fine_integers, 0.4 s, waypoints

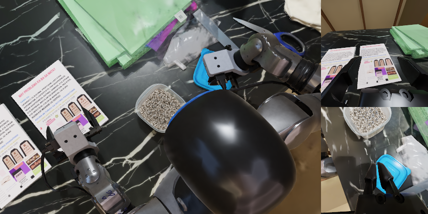R 165 -184 52, 18 55 -82, 93 -37 -4, 5. L 292 148 106, 93 -13 -34, -14 -99 -1, 82. Camera 21 96 914, 20 -16 -97, -63 -78 0
16546,-18360,5171,-22324,-14912,-6685,485,29178,14808,10569,25072,-1842,17656,8180

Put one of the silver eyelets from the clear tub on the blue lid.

17139,-21086,1893,-23658,-13452,-7435,0,29172,14824,10559,25080,-1842,17653,8180
